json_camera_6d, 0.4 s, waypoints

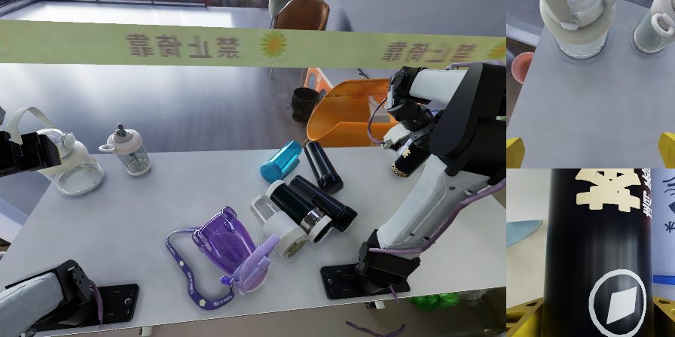R 517 -90 600, 82 43 38, 8 -74 66, 64. L -424 2 372, -26 23 94, 90 -30 32, 93. Camera 542, 5 -65 -76
{"right": {"position": [0.517, -0.090, 0.600], "rotation": [-0.565, 0.513, 0.646, 0.084, -0.743, 0.664], "gripper": 0.064}, "left": {"position": [-0.424, 0.002, 0.372], "rotation": [-0.355, -0.926, 0.126, 0.899, -0.301, 0.318], "gripper": 0.093}}

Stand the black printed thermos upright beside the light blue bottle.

{"right": {"position": [0.513, -0.074, 0.618], "rotation": [-0.601, 0.503, 0.622, 0.074, -0.739, 0.669], "gripper": 0.094}, "left": {"position": [-0.424, 0.002, 0.372], "rotation": [-0.353, -0.927, 0.126, 0.899, -0.299, 0.319], "gripper": 0.094}}
